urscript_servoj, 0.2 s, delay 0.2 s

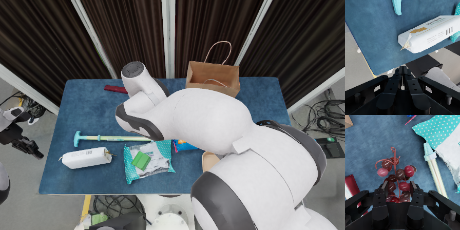R joints 19 29 15 -108 -11 136 110, 534 92 95, 0 -1 -100, -91 42 -1, 40. L joints 5 17 35 -120 -10 99 14, 332 505 150, -42 -38 -82, -11 -88 46, 1. Camera 182 -27 874, 40 1 -91, 0 -100 -1
servoj([0.3396, 0.5130, 0.2542, -1.8884, -0.1965, 2.3793, 1.9197]) # right
rq_move(135) # right
servoj([0.0861, 0.3043, 0.6136, -2.0931, -0.1715, 1.7323, 0.2415]) # left
rq_move(251) # left

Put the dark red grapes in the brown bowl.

servoj([0.3061, 0.3151, 0.2918, -2.0284, -0.1174, 2.3211, 1.8707]) # right
rq_move(165) # right
rq_move(255) # left
